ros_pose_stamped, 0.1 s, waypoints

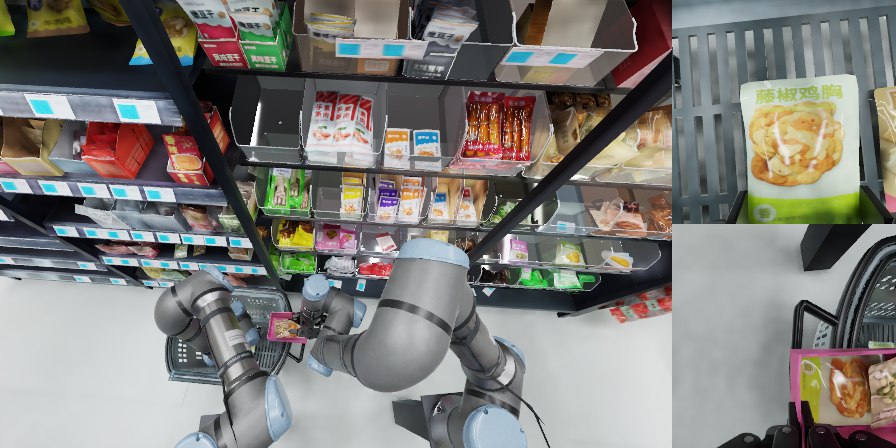R 322 98 550, -16 15 -98, 13 98 13, 5. L 385 427 93, -19 2 -98, 21 98 -2, 75. Camera 114 27 1622, 51 -5 -86, -7 -100 1
right_pose: {position: {x: 0.3221, y: 0.0980, z: 0.5497}, orientation: {x: -0.061, y: -0.992, z: -0.071, w: 0.083}}
right_gripper: {position: 0.0046}
left_pose: {position: {x: 0.3846, y: 0.4275, z: 0.0926}, orientation: {x: -0.106, y: -0.990, z: 0.001, w: 0.095}}
left_gripper: {position: 0.0752}

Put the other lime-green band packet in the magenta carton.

right_pose: {position: {x: 0.3220, y: 0.0976, z: 0.5491}, orientation: {x: -0.060, y: -0.992, z: -0.069, w: 0.083}}
right_gripper: {position: 0.0000}
left_pose: {position: {x: 0.3855, y: 0.4283, z: 0.0969}, orientation: {x: -0.107, y: -0.990, z: 0.002, w: 0.088}}
left_gripper: {position: 0.0744}
